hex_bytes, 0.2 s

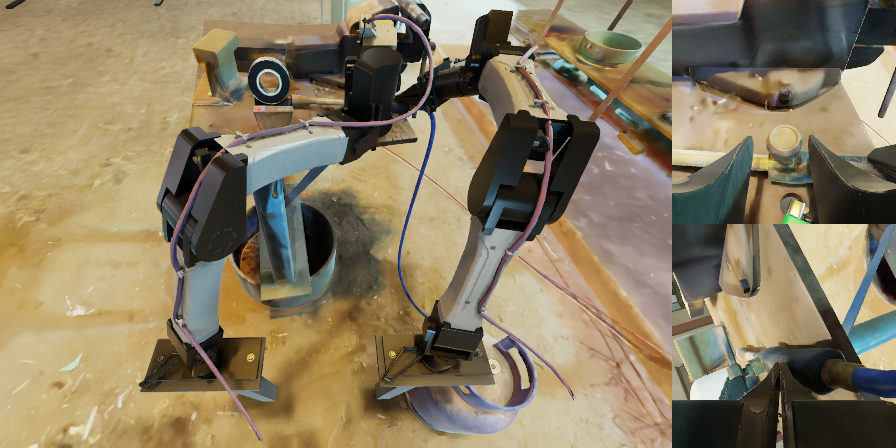R 150 354 620, -59 49 64, 34 87 -35, 0. L 61 322 605, -5 0 100, 100 0 5, 41. Camera 1352, 1 81 58, 100 -1 0

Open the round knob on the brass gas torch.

800800800800800800FFF8067EC7FA7197F6802857
